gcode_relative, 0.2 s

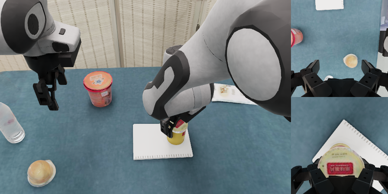R 410 -84 65, -8 -8 -99, -69 72 0, 64. L 332 253 315, 0 -1 -100, -100 -3 0, 85. Camera -88 13 767, 68 2 -73, 3 -100 0

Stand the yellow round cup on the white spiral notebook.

T1 G91 G1 X0.0 Y0.1 Z-1.0 A-0.3 B0.0 C0.0 S85.0
